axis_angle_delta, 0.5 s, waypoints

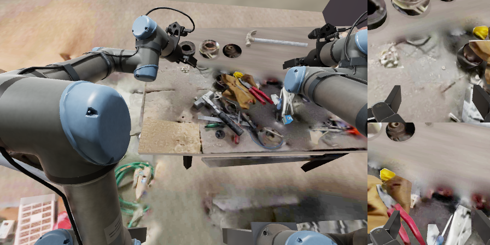R 656 -457 204, 56 11 -82, 16 -99 -2, 88. L 720 -13 153, 34 -47 -82, -53 -81 24, 86. Camera 74 -7 778, 48 1 -88, 1 -100 -1

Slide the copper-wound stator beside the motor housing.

done
